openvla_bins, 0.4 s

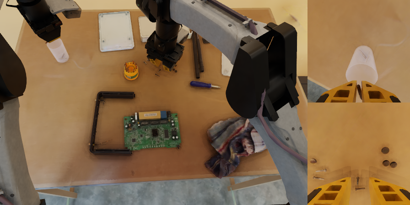R 26 -115 658, -4 42 91, 86 48 -19, 21. L -286 -187 606, -6 38 92, 61 74 -26, 4. Camera 562, 2 -44 -90

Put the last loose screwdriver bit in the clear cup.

128 129 130 128 128 128 58 128 128 128 129 128 127 0
